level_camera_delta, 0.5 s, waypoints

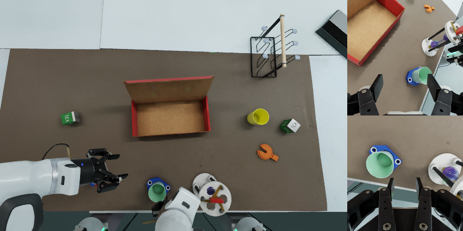R 15 676 -208, 2 100 2, 98 -2 20, 40. L -165 630 -85, 66 75 2, 49 -42 -77, 77. Camera 882, 2 99 15, 100 -2 0

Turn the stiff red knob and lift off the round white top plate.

R587446490497428501501 L633548471521550450499
